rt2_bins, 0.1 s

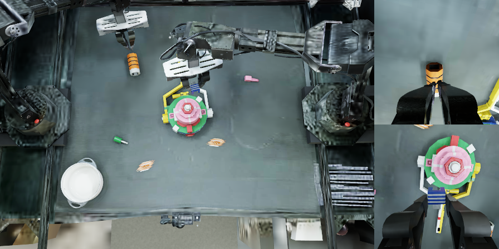R 54 -24 154, -15 -4 -99, -24 97 0, 24. L 221 181 72, -23 -7 -97, 19 -98 2, 0. Camera -264 -1 990, 24 0 -97, -1 -100 0

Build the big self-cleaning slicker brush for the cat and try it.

0 139 133 127 128 128 124 255 128 128 128 128 128 128 255
